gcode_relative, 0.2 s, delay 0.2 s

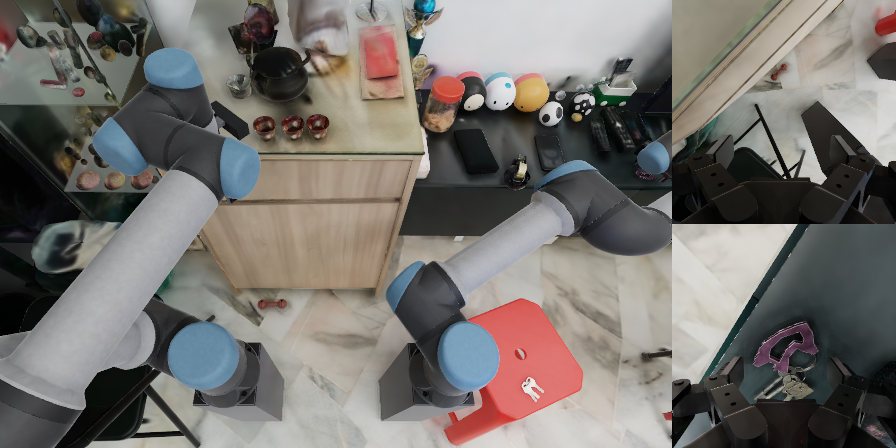R 619 -1016 154, 20 -28 -94, 82 58 1, 75. L 324 253 442, -3 1 -100, -67 -74 1, 85. Camera -152 18 1104, 51 -2 -86, 0 -100 2

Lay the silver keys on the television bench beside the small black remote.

T1 G91 G1 X-0.1 Y0.1 Z9.7 A0.0 B0.0 C0.0 S75.2
